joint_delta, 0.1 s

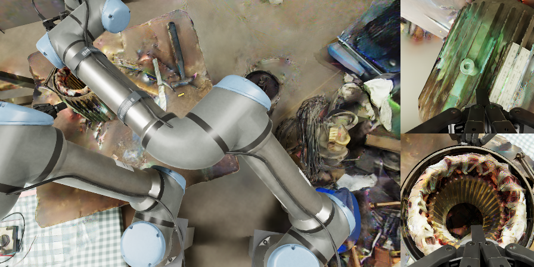R joints -36 -142 -35 -89 118 -90, 502 489 214, -34 32 -89, 60 80 6, 0. L joints -8 -120 -95 -117 42 -49, 384 570 139, 66 -68 -31, 54 73 -42, 0. Camera 81 -15 975, 29 12 -95, 14 -99 -8

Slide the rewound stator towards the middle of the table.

R492494507493495496500 L494504492506495496500
